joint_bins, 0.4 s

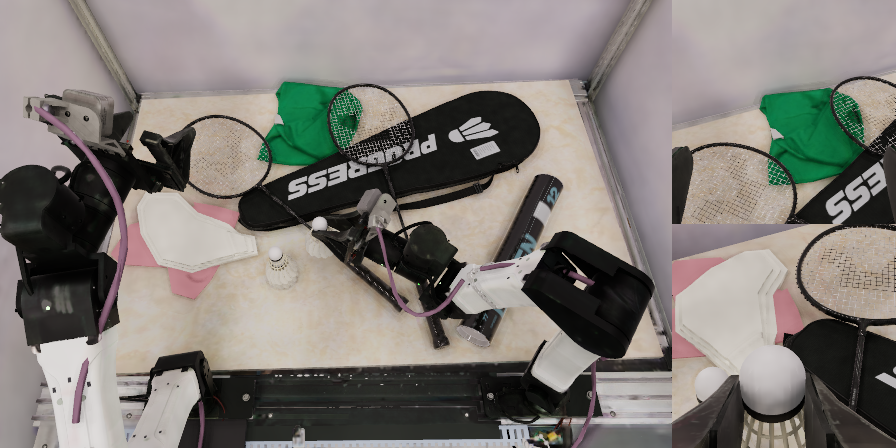R joints 53 94 33 69 -9 1, 254 72 196, 47 87 12, 88 -47 -2, 24. L joints 8 44 75 -25 25 0, 256 271 471, 96 -29 8, -28 -96 -3, 86. Camera -158 20 953, 48 3 -88, 0 -100 -4

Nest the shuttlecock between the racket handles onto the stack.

152 155 164 118 150 125 54 128 128 128 128 128 128 254
